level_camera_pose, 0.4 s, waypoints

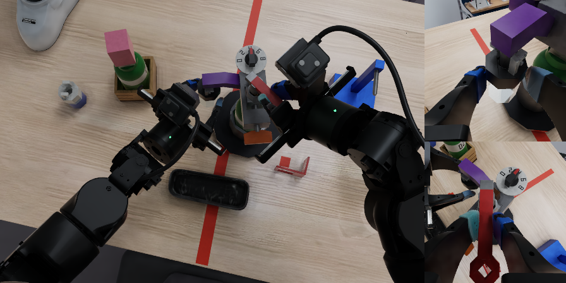R 81 585 180, -45 74 49, 72 -2 69, 14. L -7 689 219, 56 38 74, 79 0 -61, 36. Camera 821, 0 98 19, 100 0 0
R520646295455574549572498569014 L498672305556538574579500439036

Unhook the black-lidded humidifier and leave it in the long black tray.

R521649295456576548573498569000 L498672305556538574579500439000
